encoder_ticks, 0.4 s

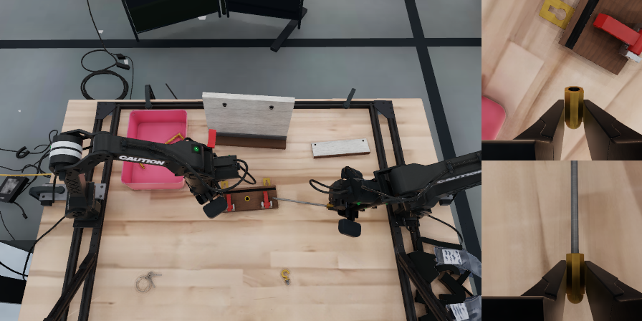R joints 6 53 23 -32 8 14, -1 -244 64, 8 47 -88, 99 -16 1, 13. L joints 6 107 75 -57 -1 -28, 33 119 75, 2 -3 -100, -84 -54 0, 13. Camera -305 10 1041, 41 0 -91, 0 -100 -1
2121,2654,2308,1680,2139,2209,13,2116,3260,2904,1399,2041,1734,13

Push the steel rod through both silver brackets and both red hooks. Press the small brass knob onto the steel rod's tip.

2016,2614,2278,1685,2061,2060,0,2091,3287,2917,1415,2043,1848,0
